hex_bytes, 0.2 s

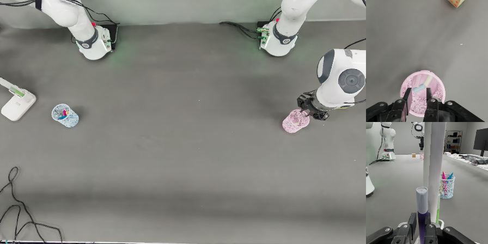R -942 915 566, 95 25 -20, -20 -3 -98, 15. L 504 908 368, 12 98 13, 70 1 -71, 23. Camera 1057, -3 94 34, 100 4 0

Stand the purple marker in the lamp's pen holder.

7CB80881F80B7E080AFF5800800800800800800BA4
